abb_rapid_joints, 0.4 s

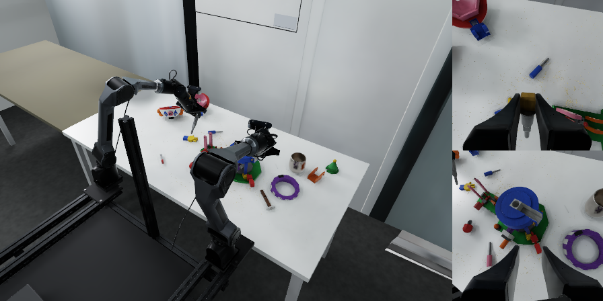R joints 1 75 -52 37 45 -46, 321 -204 219, 50 40 -77, 46 -87 -15, 26. L joints -12 107 -80 5 35 -20, 472 215 147, 51 -3 -86, 9 -99 8, 18. Camera -458 -636 948, 63 45 -63, 59 -81 1
T_ROB_R: MoveAbsJ [0.7,75.3,-51.6,37.3,45.2,-45.7], vmax, fine, tool0;
T_ROB_R: g_MoveTo 26.4;
T_ROB_L: MoveAbsJ [-11.6,106.9,-80.2,5.5,34.8,-20.0], vmax, fine, tool0;
T_ROB_L: g_MoveTo 18.3;

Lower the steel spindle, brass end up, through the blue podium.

T_ROB_R: MoveAbsJ [0.6,75.2,-51.2,37.5,44.4,-45.4], vmax, fine, tool0;
T_ROB_L: MoveAbsJ [-16.8,103.8,-79.8,12.3,25.9,-22.7], vmax, fine, tool0;
T_ROB_L: g_MoveTo 3.8;
